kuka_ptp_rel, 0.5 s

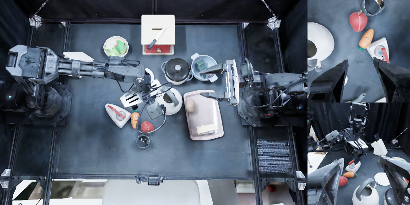R joints 0 -54 67 0 -15 -1, -4 -162 296, 0 100 0, 100 0 2, 64. L joints 0 15 -5 -10 80 59, -38 49 156, -17 2 -98, -50 86 11, 47. Camera -291 1 1058, 28 0 -96, 0 -100 0

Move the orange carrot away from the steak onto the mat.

L: PTP_REL {A1 -0.75, A2 10.79, A3 -1.93, A4 -1.61, A5 4.14, A6 10.64}
L: GRIP(46.0)
